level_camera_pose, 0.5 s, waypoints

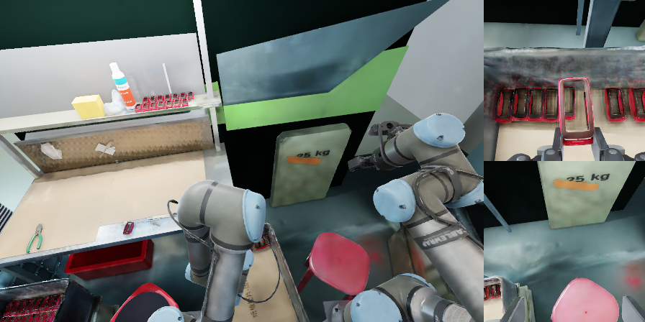R 403 561 514, -1 87 49, 100 -1 5, 88. L -58 1064 444, -13 87 48, 97 0 26, 29. Camera 987, -2 71 71, 100 3 0
R601640378499587549600499505088 L485766361487587548597500526029

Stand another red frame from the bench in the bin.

L496782361488587548597500525012
